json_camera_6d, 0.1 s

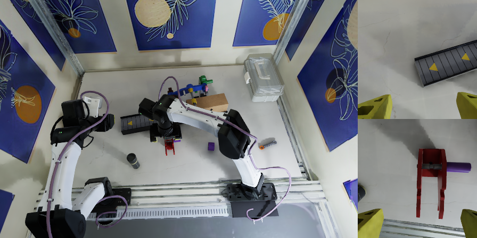R -56 87 905, -3 52 85, 99 -10 9, 74. L -313 -5 863, 12 -24 96, 99 4 -12, 60. Camera 941, -3 -53 -85
{"right": {"position": [-0.056, 0.087, 0.905], "rotation": [-0.131, -0.847, 0.515, 0.991, -0.095, 0.095], "gripper": 0.074}, "left": {"position": [-0.313, -0.005, 0.863], "rotation": [0.009, -0.970, -0.244, 0.992, 0.038, -0.117], "gripper": 0.060}}

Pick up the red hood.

{"right": {"position": [-0.045, 0.090, 0.900], "rotation": [-0.130, -0.835, 0.535, 0.991, -0.125, 0.045], "gripper": 0.074}, "left": {"position": [-0.343, 0.000, 0.856], "rotation": [-0.032, -0.978, -0.207, 0.999, -0.026, -0.030], "gripper": 0.060}}
